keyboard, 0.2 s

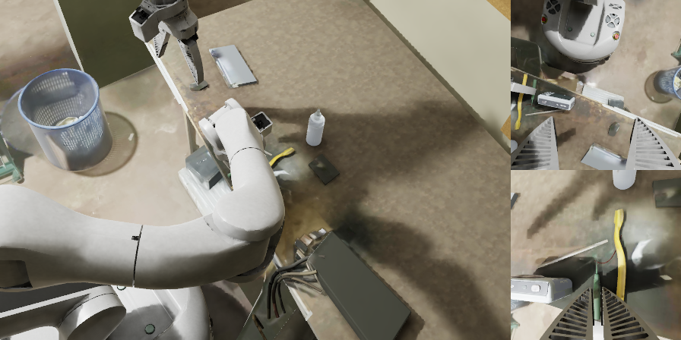R -26 1103 725, 6 94 34, 64 23 -74, 12. L -168 918 881, 0 100 -1, -76 0 65, 118. Camera 1127, 1 84 54, 100 -1 0

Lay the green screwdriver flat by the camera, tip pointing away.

R> r10 z11 L> z2
